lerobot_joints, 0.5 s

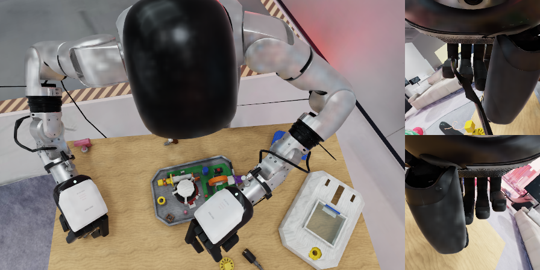R joints 4 -54 -24 -7 -89 -10 -27, 225 -296 214, 30 -35 -89, 75 66 -1, 29, tips 5 93 209, -10 168 199, -14 78 131, -32 80 122, -51 87 115. L joints -67 62 -58 -9 73 9 19, 306 16 258, 22 -14 -96, -19 96 -19, 40, tips -55 -84 192, -71 -176 185, -50 -79 119, -66 -79 108, -83 -84 96. Camera 295 -6 895, -39 5 -92, 13 99 0
{"right_j1.pos": 4.1, "right_j2.pos": -53.5, "right_j3.pos": -24.3, "right_j4.pos": -7.4, "right_j5.pos": -88.9, "right_j6.pos": -9.5, "right_j7.pos": -26.7, "right_grip.pos": 27, "right_thumb_x.pos": 4.6, "right_thumb_y.pos": 93.2, "right_thumb_z.pos": 209.4, "right_index_x.pos": -9.8, "right_index_y.pos": 168.4, "right_index_z.pos": 199.4, "right_middle_x.pos": -14.2, "right_middle_y.pos": 78.1, "right_middle_z.pos": 130.8, "right_ring_x.pos": -31.8, "right_ring_y.pos": 79.7, "right_ring_z.pos": 122.2, "right_little_x.pos": -51.4, "right_little_y.pos": 87.3, "right_little_z.pos": 115.3, "left_j1.pos": -66.8, "left_j2.pos": 62.5, "left_j3.pos": -57.6, "left_j4.pos": -8.8, "left_j5.pos": 72.5, "left_j6.pos": 9.5, "left_j7.pos": 19.4, "left_grip.pos": 38, "left_thumb_x.pos": -54.6, "left_thumb_y.pos": -83.6, "left_thumb_z.pos": 192.1, "left_index_x.pos": -70.8, "left_index_y.pos": -175.8, "left_index_z.pos": 185.2, "left_middle_x.pos": -49.6, "left_middle_y.pos": -79.1, "left_middle_z.pos": 118.9, "left_ring_x.pos": -65.6, "left_ring_y.pos": -78.6, "left_ring_z.pos": 108.1, "left_little_x.pos": -83.4, "left_little_y.pos": -83.6, "left_little_z.pos": 96.0}

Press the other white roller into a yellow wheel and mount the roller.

{"right_j1.pos": 4.1, "right_j2.pos": -53.5, "right_j3.pos": -24.3, "right_j4.pos": -7.4, "right_j5.pos": -88.8, "right_j6.pos": -9.5, "right_j7.pos": -26.7, "right_grip.pos": 34, "right_thumb_x.pos": 4.5, "right_thumb_y.pos": 94.0, "right_thumb_z.pos": 209.6, "right_index_x.pos": -9.8, "right_index_y.pos": 168.0, "right_index_z.pos": 199.4, "right_middle_x.pos": -14.2, "right_middle_y.pos": 78.1, "right_middle_z.pos": 130.7, "right_ring_x.pos": -31.7, "right_ring_y.pos": 79.7, "right_ring_z.pos": 121.9, "right_little_x.pos": -51.4, "right_little_y.pos": 87.2, "right_little_z.pos": 115.2, "left_j1.pos": -66.4, "left_j2.pos": 57.4, "left_j3.pos": -59.4, "left_j4.pos": 2.0, "left_j5.pos": 86.6, "left_j6.pos": 20.0, "left_j7.pos": 21.0, "left_grip.pos": 34, "left_thumb_x.pos": -54.6, "left_thumb_y.pos": -83.5, "left_thumb_z.pos": 192.1, "left_index_x.pos": -70.8, "left_index_y.pos": -175.9, "left_index_z.pos": 185.2, "left_middle_x.pos": -49.6, "left_middle_y.pos": -79.0, "left_middle_z.pos": 118.9, "left_ring_x.pos": -65.6, "left_ring_y.pos": -78.6, "left_ring_z.pos": 108.0, "left_little_x.pos": -83.3, "left_little_y.pos": -83.6, "left_little_z.pos": 95.9}
